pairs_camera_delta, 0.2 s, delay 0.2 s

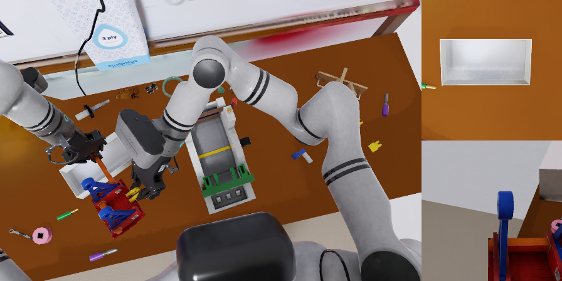R -149 103 681, -46 69 56, -60 -71 38, 20. L -253 34 719, 15 37 92, 79 -60 12, 9. Camera 975, 0 -25 -97

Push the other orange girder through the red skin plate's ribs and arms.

R: position x=+0 y=+0 z=+0 grip=-20 | L: position x=+4 y=+5 z=-3 rotation rx=+0.0 ry=+0.0 rz=+0.1 grip=-9
